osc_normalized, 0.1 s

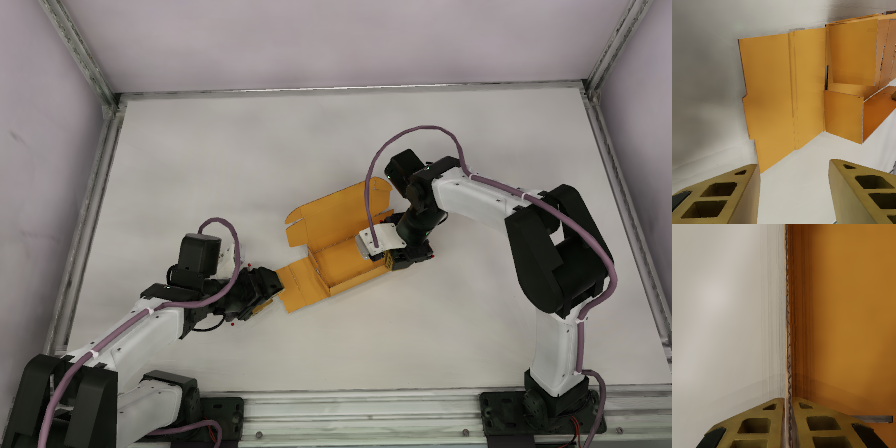R 273 -63 39, -21 37 -91, 92 40 -5, 1. L 211 157 49, 29 -65 -70, 27 -65 71, 33. Camera -141 21 943, 49 2 -87, -1 -100 -3

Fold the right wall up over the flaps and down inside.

[0.029, 0.017, 0.039, -0.032, 0.083, 0.001, 1.00, 0.003, 0.000, -0.029, -0.001, 0.006, 0.001, 0.28]
